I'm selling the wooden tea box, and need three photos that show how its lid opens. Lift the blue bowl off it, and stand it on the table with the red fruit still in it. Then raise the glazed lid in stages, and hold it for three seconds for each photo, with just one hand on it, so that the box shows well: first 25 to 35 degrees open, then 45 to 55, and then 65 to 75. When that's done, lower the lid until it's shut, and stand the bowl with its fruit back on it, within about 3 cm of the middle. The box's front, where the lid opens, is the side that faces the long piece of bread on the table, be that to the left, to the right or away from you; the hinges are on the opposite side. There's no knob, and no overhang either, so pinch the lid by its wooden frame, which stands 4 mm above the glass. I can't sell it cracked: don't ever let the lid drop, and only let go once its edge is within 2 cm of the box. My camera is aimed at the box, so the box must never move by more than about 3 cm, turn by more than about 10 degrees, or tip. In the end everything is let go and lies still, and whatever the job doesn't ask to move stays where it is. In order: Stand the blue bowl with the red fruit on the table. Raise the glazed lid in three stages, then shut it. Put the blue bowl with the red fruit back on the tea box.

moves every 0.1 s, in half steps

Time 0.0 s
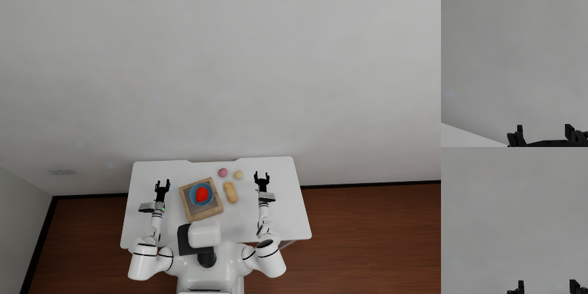C558 R577836412504503600599516496062e566785308 L421840398503505600592461499062e421790286

R490496487490500503500 L506494490491504501500
R479490475482498506500 L511486480484506500500
R471464466474498511500e577366620 L506476462474508499500
R467450459469500514500e561360601 L507476457467510499500
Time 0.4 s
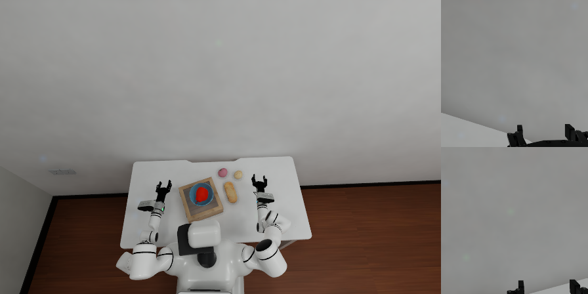C558 R571837405502518598598520495062e575771321 L425837394509519598592461499062e412787271

R461452453462500515500e544364579 L512470453465514500500
R460456456464498514500e529378557 L515470454463514501500
R464462458468498512500 L517470453464514502500
R463470457468498512500 L521470453465514500500
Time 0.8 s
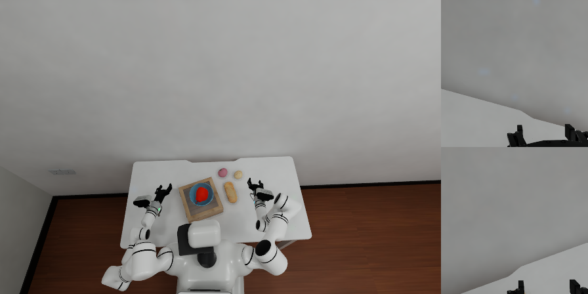C558 R563831394497544590595528489062e580747333 L428831385518544588592461501062e403780260

R460472456466498513500 L522472455465514500500
R460470456466498513500 L523470456466516501500
R460468456468498512500 L524468458466516501500
R460470456468498512500 L522466459465516504500
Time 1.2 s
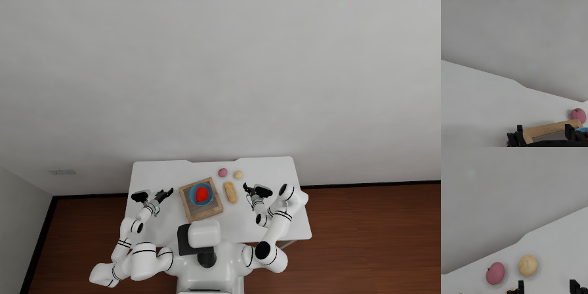C558 R554827384491565575593533483062e581726335 L433825375527564572591459503062e393772264

R459470457466498513500 L521466460465518504500
R459470457466498513500 L521466460467518503500
R459468457468498512500 L516466460467516503500
R458468455468498512500 L519466461467516503500
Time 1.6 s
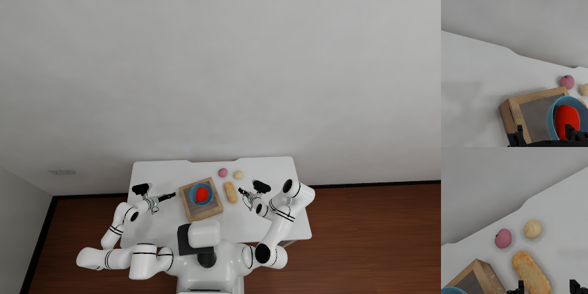C558 R545822373483582555590536475062e579706330 L438819366534580549591460503062e383759278

R458470455467498515500 L515466463468516505500
R456470456467498515500 L515464463467516503500
R458468460468498512500 L515464466467514503500
R457470462472498512500 L514466473471512503500
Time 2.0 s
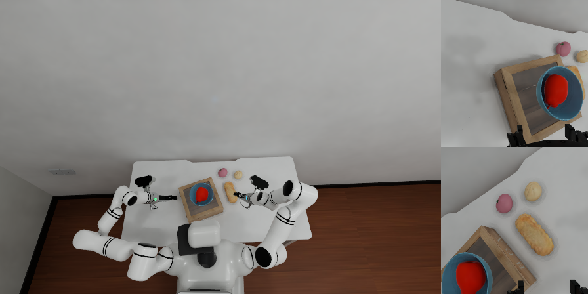C558 R537817362474591533587537466062e574692324 L442813357537590524592461503062e381748293

R469478479483498507500 L510478482482508501500
R477486481485498506500 L506486490489506502500
R478488478483500507500 L505492488491504501500
R479488480485500506500 L505490493493504500500
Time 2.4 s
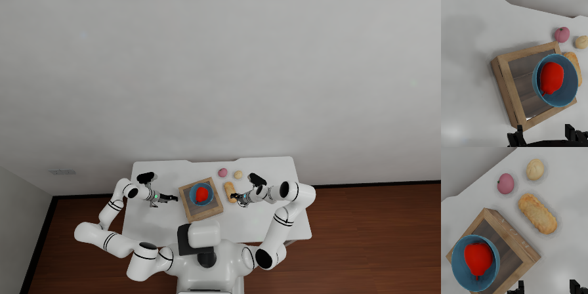C558 R532814357469593521585537462062e570688322 L444810354537592515592462503062e382744299

R482490485489498504500 L503492494493502500500
R487494489490498503500 L502494496
R489494490492500502500
R491494489492500502500
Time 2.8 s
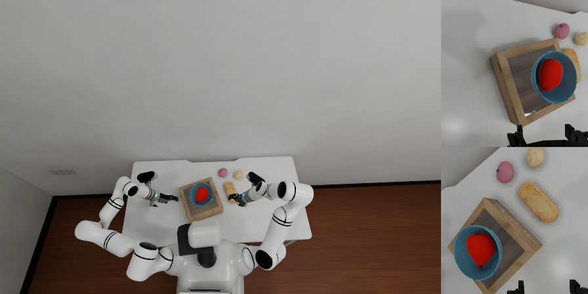C558 R529813354467593514584536460062e568687322 L444809354538592513592462503062e382743300

R491496489492498502500
R492496491494500501500
R490496492494500501500
R495498496
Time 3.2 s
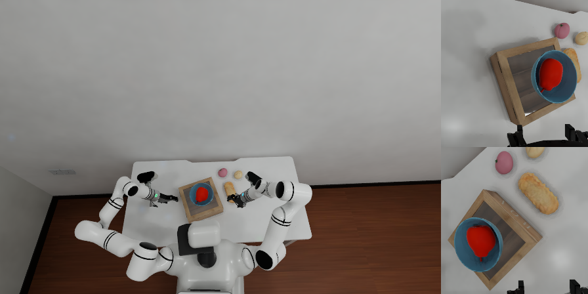C558 R527812352466593510584535459062e566686322 L444809353538592513592462503062e382743300

R500500500
hold
hold
R484514509497500499492
R469528518495500499492
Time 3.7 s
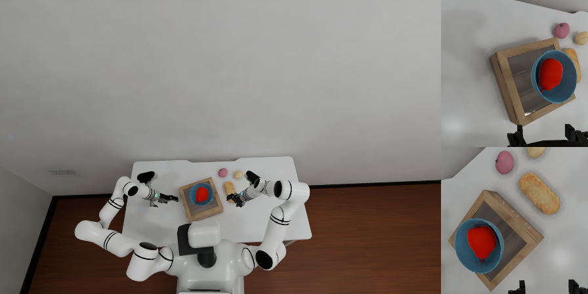C558 R525814354466594509584535458057e564688324 L444809353538592512592462503062e382743301

R456540524492500498482
R454546525490498499486
R455544522490498499492
R457546521489500497490
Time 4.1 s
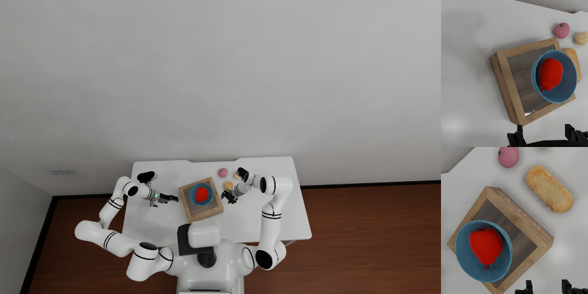C558 R516822360467594503584531456040e553697332 L444809353538592512592462503062e382743301

R451548524492498498491
R453546523492498498494
R459544517492498498489
R464542514492498498490
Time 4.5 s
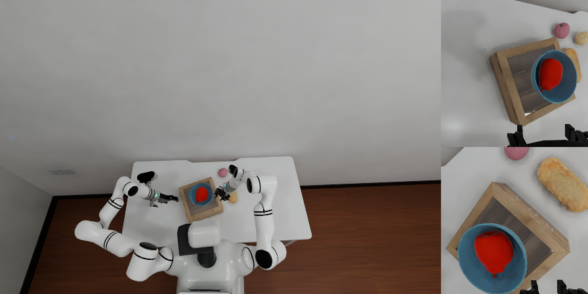C558 R507830366468595498585528455027e544707337 L444809353538592512592462503062e382743301

R472536512492498498494
R477528509
R482524506
R492514502
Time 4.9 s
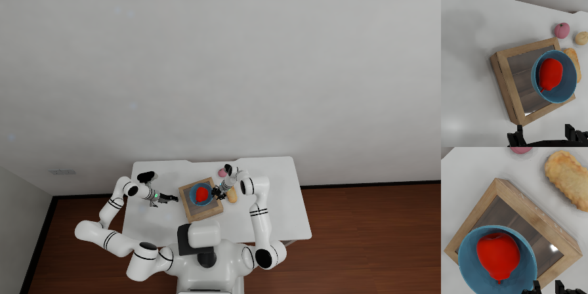C558 R502835368469595496585526455023e539715339 L444809353538592512592462503062e382743301

R494512501497500499500
R493512504
R493514504
R495514503497500499500
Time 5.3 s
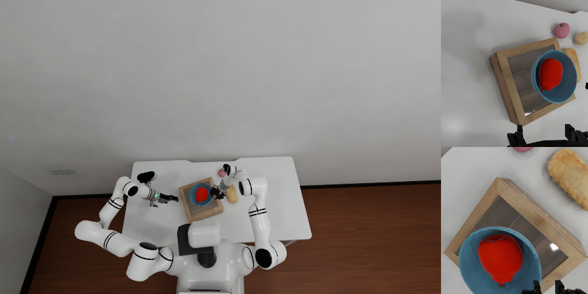C558 R501837369469595495585526455023e538718339 L444809353538592512592462503062e382743301

R492512502
R492512502497500499500
R496510500
R500506500
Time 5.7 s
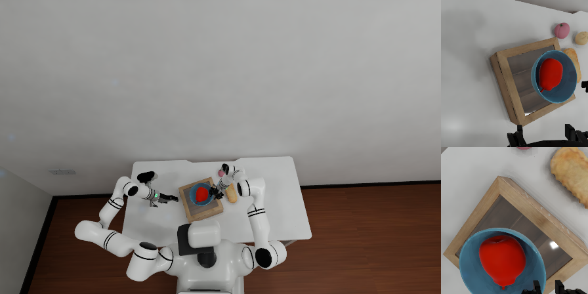C558 R499839370469595493585525454023e537722339 L444809353538592512592462503062e382743301

hold
hold
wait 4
R496518498
R491536496
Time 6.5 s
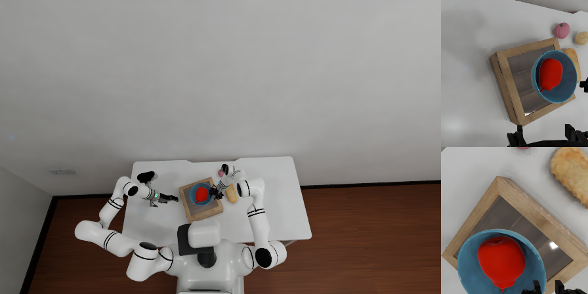C558 R499841370469595493585525454023e536724339 L444809353538592512592462503062e382743301

R486548492
R484550493
R490530494
R493522495
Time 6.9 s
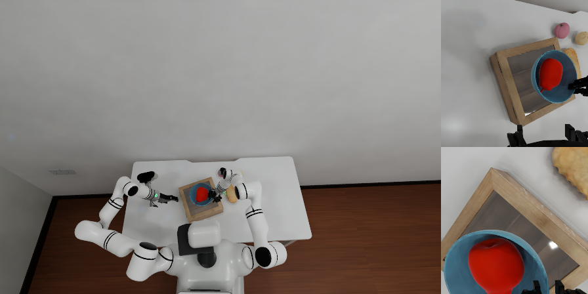C558 R497849369469595493585525454023e535731339 L444809353538592512592462503062e382743301

R490522499
R494516497
R497506499
R499500503500500500477
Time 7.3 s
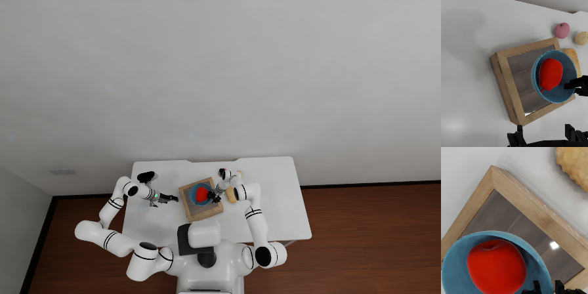C558 R496851368469595493585525454017e534734339 L444809353538592512592462503062e382743301

R500500500499500498477
R500500500500500500490
hold
hold
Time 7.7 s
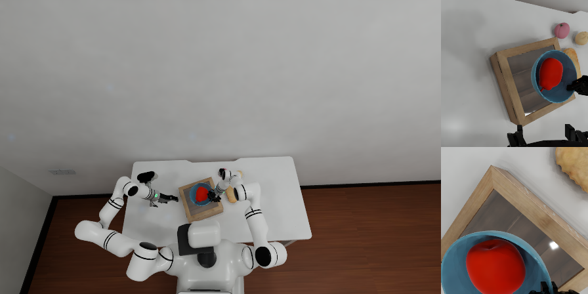C558 R496851368469595493585524454005e534733339 L444809353538592512592462503062e382743301

hold
R500484500
R500468500
R499460505
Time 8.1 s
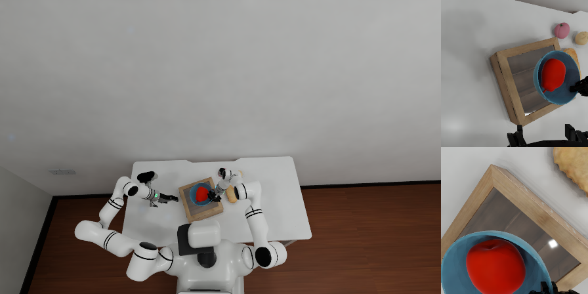C558 R496848368469595492585524454005e534730339 L444809353538592512592462503062e382743301

R497460506
R498476504
R498490504
hold
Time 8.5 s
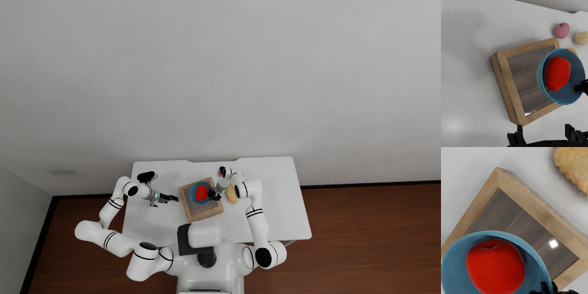C558 R496844368469595493585524454005e534726339 L444809353538592512592462503062e382743301

R498498504
R498498504
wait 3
R518500480 L512508500495492499500
R537500460 L522516501492484498500
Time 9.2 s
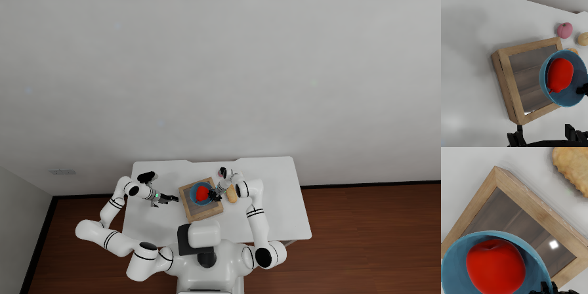C558 R498844365469595493586525455005e536724339 L445811353537592512592462509062e383744301

R546498448 L530520503493482495500
R546496452 L533520504494480494500
R548496451 L533520504493480495500
R533498469 L523512503496490498500
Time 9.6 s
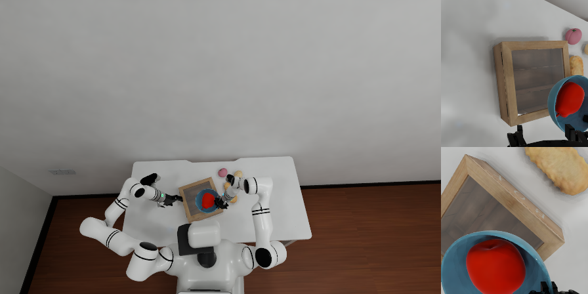C558 R507844355469595493586524454005e544717340 L450815354538592512589460524062e385747303

R534498466 L521512504498488497495
R541500455 L525518504493480495495
R553502444 L533522501491480493500
R535500468 L524512505495488496500
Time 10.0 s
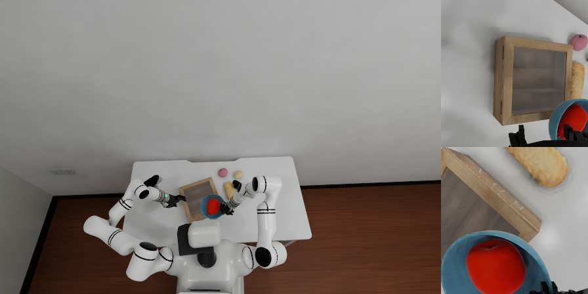C558 R515844346469595493586524454005e552714340 L455818354539591512583459537058e387750305

R534500466 L523512503496488498500
R541500455 L525518504494480497500
R552500442 L533520501493480495500
R534500466 L524512502495490496500
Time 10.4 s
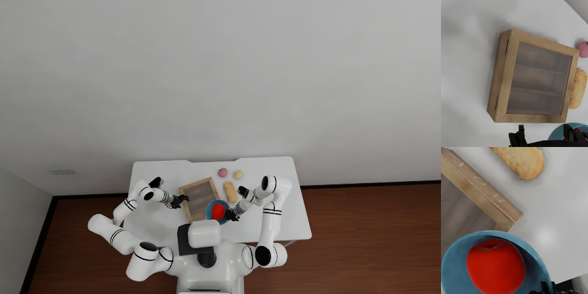C558 R523844338469595493586525454005e562713339 L459822354539591513577460550058e389753307

R533504465 L524512502497490495495
R541508455 L528518504494480494495
R551510440 L533522501493478495500
R533506465 L523514500495488496500
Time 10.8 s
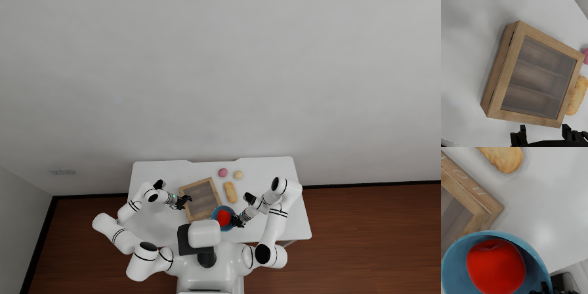C558 R530845329469595493586525454005e571715337 L464825355540591514568461561054e391756308

R523528472 L524512502495488496500
R523550472 L528518504493480495500
R531560461 L534522503491480493500
R517566474 L537524504490476494500
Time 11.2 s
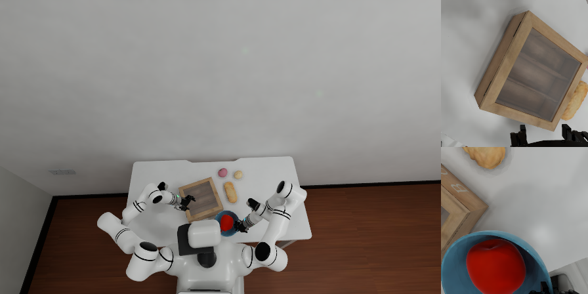C558 R535855325469595494585525454005e578725336 L469829355540590514557463573054e394760309

R506572487 L539526503490474494500
R499556491 L536518502494482494500
R498554489 L538522501491478493494
R498562492 L543530503487468494494
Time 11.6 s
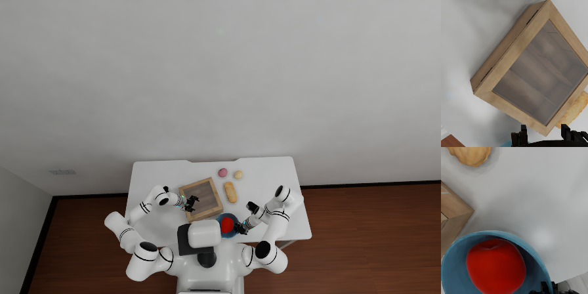C558 R536867325469595494585525454005e579737336 L476834356541590516540467586050e400766311

R497546490 L549534501486468492494
R496526489 L552532502488468491500
R496512493 L552532502488468491500
R499504494 L554534501486468492500
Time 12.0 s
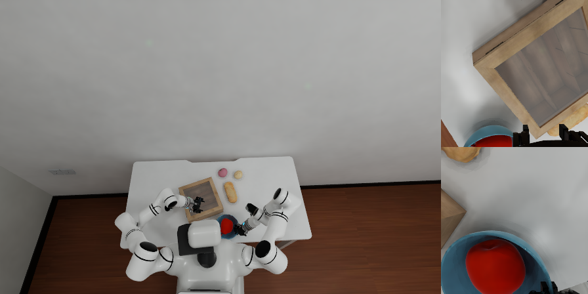C558 R536872324469595493585525454006e578742335 L485841357541589518515475596047e408773311

R499502494499498498519 L551534500486466492500
R500502496499498498519 L551532500486468492500
R504488495500500500514 L551534500486468492494
R510476497 L548532500489470493494
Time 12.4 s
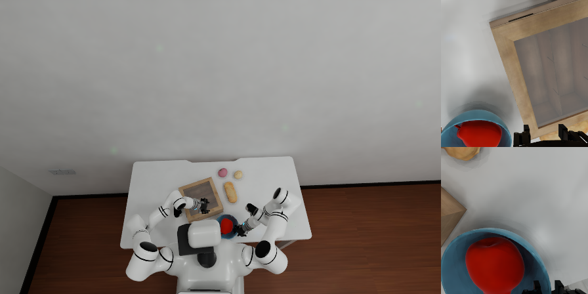C558 R536870323469595493585524454023e578741336 L494848358541589519489484598043e417779310

R508480502 L536518498493482495500
R507478505 L526516497494486497500
R510472501 L522516501494484497500
R513474502 L523514500495486496500e511500507
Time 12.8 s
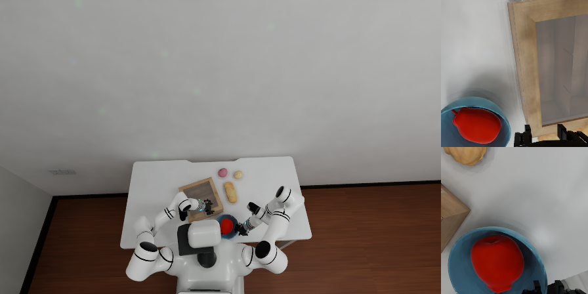C558 R537865324469595493585524454023e580736336 L499852357541589520476490597041e423782309

R511478503 L520512502495488496500e506494510
R507482500 L512508505497492499500
R503490501 L506504503
R503492498 L511504498499496498500
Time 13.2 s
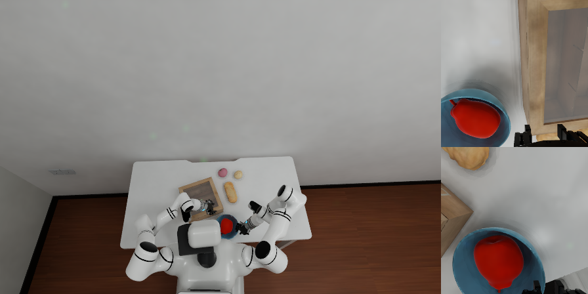C558 R538862324469595494585525454023e581732335 L502853358541589520471492595041e424781311

R505488497 L509510499496492498500e501494509
R507486500 L513512499496492498500e503492512
R505486501 L510508506499492498500
R504492500 L506504503
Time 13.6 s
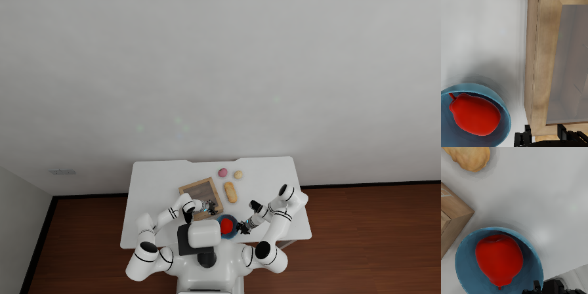C558 R539860324469595494585525454023e581730335 L504854358541589521465494594041e425781312

R502496499 L504502500
Le498494508
Le498494508
hold
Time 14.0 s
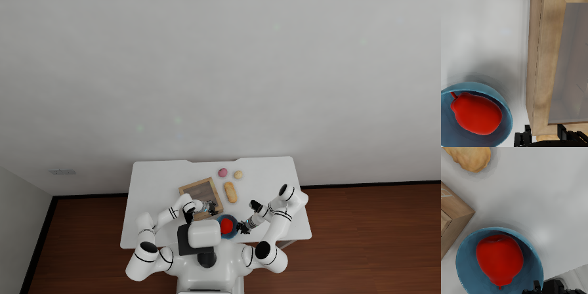C558 R539860325469595494585525454023e581730335 L504855358541589521465495593041e424780312

hold
hold
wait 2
L501512502
L502524503
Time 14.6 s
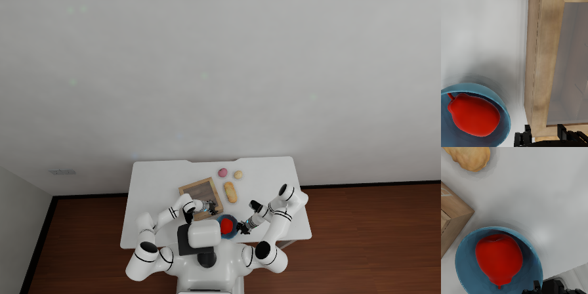C558 R539860324469595493585524454023e581730335 L504856358541589521465494593041e425780313

L501518502
L500516500e499492510
L501516502e498490513
L499514505
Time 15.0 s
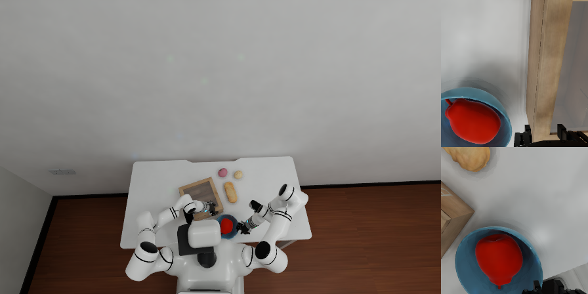C558 R539860324469595493586524454023e581730335 L504860358541589521465495593041e425780313

L500510504
L500508500
L502506499
L502506499e498490513
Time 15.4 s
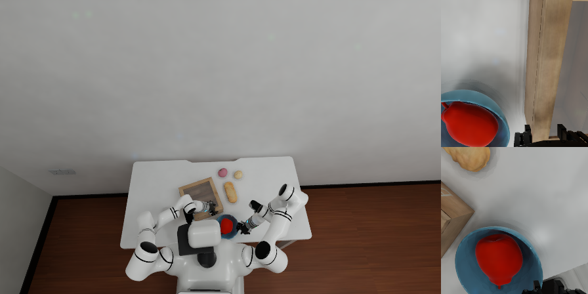C558 R539860324469595493586524454023e581730335 L504862359541589521464495593041e425780313

L501506497e496488514
L498502504
L497502502
L497504502
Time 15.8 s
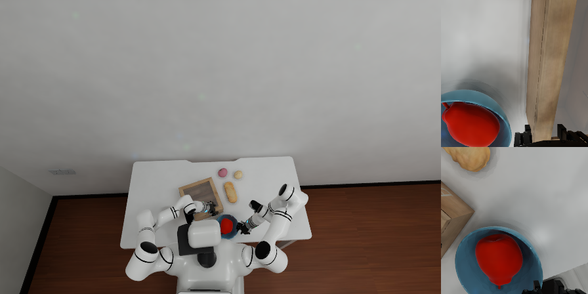C558 R539860324469595493586524454023e581730335 L505862359542589521465495593041e424778315

L498506501
L497506499
L495508499e497490511
L494508497e498488513
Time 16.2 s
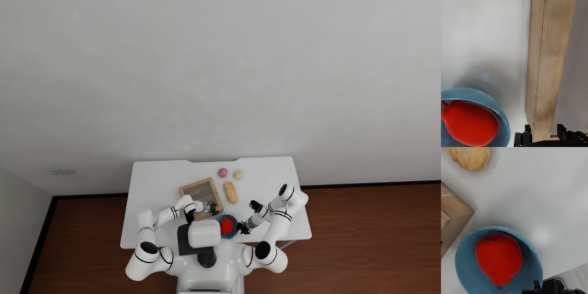C558 R539860324469595493586524454023e581730335 L505862359542588521465494593041e424778316

L491510496
L493510495
L491510496
L491510496
L490510494
L490510494
L490510494
L490510494
L490510494
L490510494
L490510494
L490510494
L490510494
L490510494
L490510494
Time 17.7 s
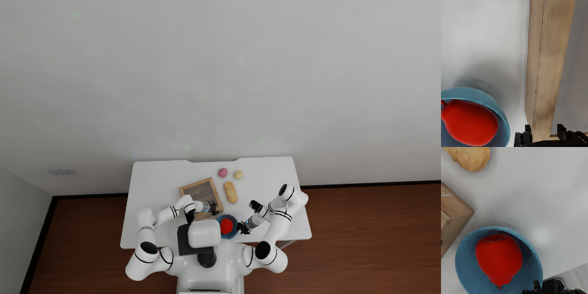C558 R539860324469595493586524454023e581730335 L506862359543588522465494593041e424777316

L490510494498500504460
L490510494498500504460
L490510492498500504474
L490510494498500504476
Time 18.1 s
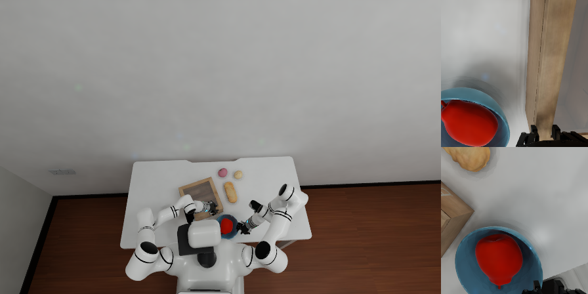C558 R539860324469595493585524454023e581730335 L506862360542588522465494593025e424777316

L491510493498500504476
L491510493498500504476
L490510494
L490510494
L490510494
L490510494
L490510494
L490510494
L490510494
L490510494
L490510494
L490510494
L490510494
L490510494
L490510494
L495502496500500500490
L500494500501500497490
L499484498502500492490
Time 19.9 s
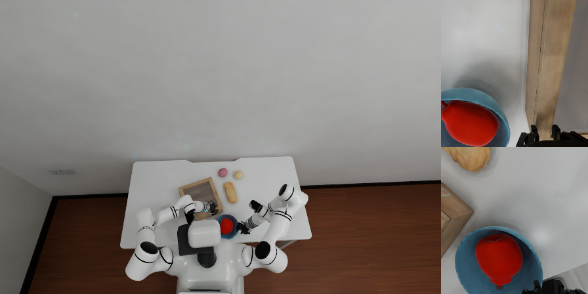C558 R539860324469595493585524454023e581730335 L505862359544587522465494593025e423777316

L497476499503500489490
L497468499504500486490
L496464498507500484490
L494462497507500484490
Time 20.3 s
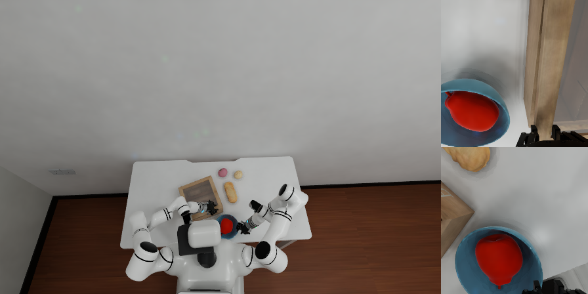C558 R539860324469595493585524454023e581730335 L505855359552582525465494593025e416777312

L492462498506500483490
L490462499506498483490
L488462500506498483490
L487464498506500483490
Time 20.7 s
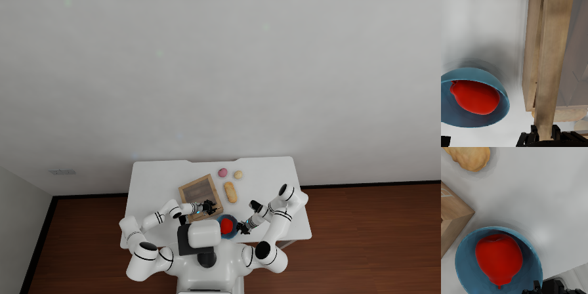C558 R539860324469595493585524454023e581730335 L503848358561574528464495593025e407776306

L485464497506498483490
L484464496507498484490
L482466497507500484490
L485472497505500485490
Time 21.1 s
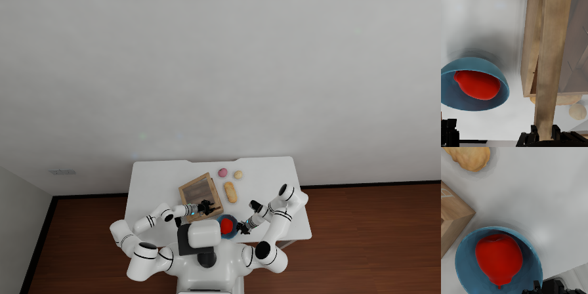C558 R539860324469595493585524454023e581730335 L500842357569565530464495593025e400773301

L484476500505498488490
L488484500502498492490
L492490502502498496490
L497494502
